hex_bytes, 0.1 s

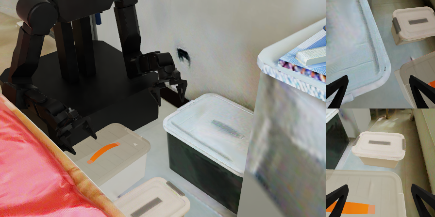R -286 966 1116, 68 52 -52, -63 4 -78, 100. L 32 924 1325, 21 75 -62, -89 -12 -44, 99. Camera 1263, 0 59 81, 100 0 0

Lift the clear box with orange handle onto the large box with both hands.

7EA81E7FA8047EF80A01F7E88708177DA7EB7F902E
